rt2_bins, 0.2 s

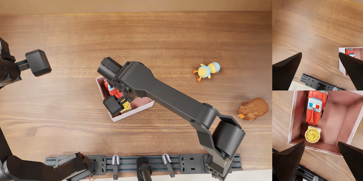R 253 69 142, 8 7 -99, 59 -81 -1, 73. L 282 370 311, 34 14 -93, 35 -94 -1, 85. Camera 71 51 787, 31 -1 -95, -3 -100 0

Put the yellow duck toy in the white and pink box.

0 140 119 127 128 129 113 39 128 128 128 128 128 128 2
